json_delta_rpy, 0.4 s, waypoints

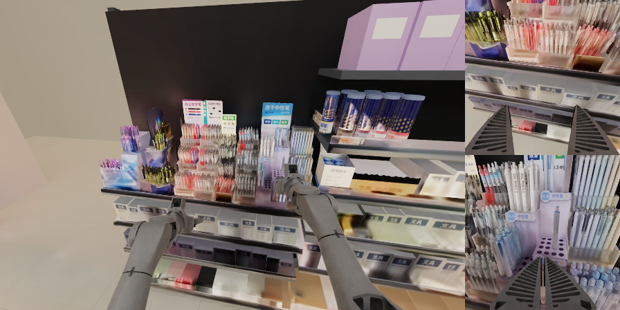R 656 -207 175, 92 0 -39, 0 -100 0, 4. L 533 221 44, 77 -1 -64, -1 -100 0, 119. Base. Camera -108 23 678, 90 -1 -44, -1 -100 -1

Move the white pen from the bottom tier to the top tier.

{"right": {"position": {"x": -0.9, "y": -0.8, "z": 139.4}, "rotation": {"roll": 0.0, "pitch": 0.6, "yaw": 0.2}, "grip": 0.00}, "left": {"position": {"x": 0.0, "y": 0.0, "z": -0.1}}, "base": {"forward": -0.3, "left": 0.0, "turn_left": 0.0}}
